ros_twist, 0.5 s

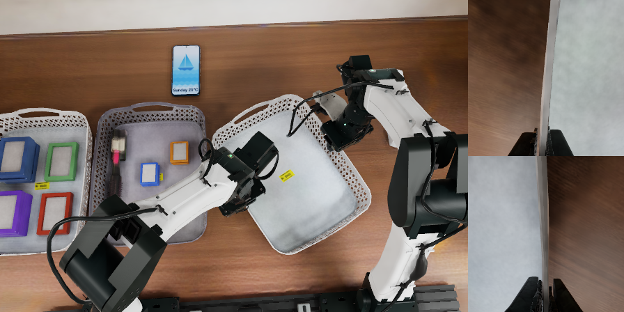R 362 -220 55, -6 12 -99, 47 -87 -14, 4. L 241 6 53, 7 -11 -99, 47 -87 13, 4. Camera 16 28 905, 36 -1 -93, -4 -100 -1

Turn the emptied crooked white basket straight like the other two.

right_twist: {linear: {x: -0.025, y: -0.010, z: -0.001}, angular: {x: 0.00, y: 0.02, z: -0.19}}
right_gripper: {position: 0.001}
left_twist: {linear: {x: 0.023, y: 0.008, z: 0.002}, angular: {x: 0.00, y: -0.02, z: -0.20}}
left_gripper: {position: 0.000}
